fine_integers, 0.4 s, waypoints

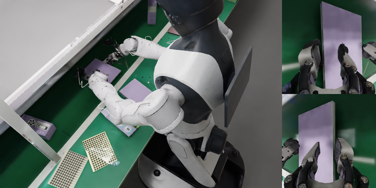R 611 -141 35, 65 42 -64, -2 -83 -56, 32. L 611 -9 31, 64 -43 -64, 0 -83 56, 33. Camera -132 579 1148, 30 -47 -83, -84 -54 0
61136,-14120,3510,-24184,2944,-8778,3205,61064,-893,3108,24149,2662,8747,3282

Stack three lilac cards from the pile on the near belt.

61417,-13210,2469,-23961,2837,-8693,3096,61354,-1472,2241,24010,2689,8703,3154
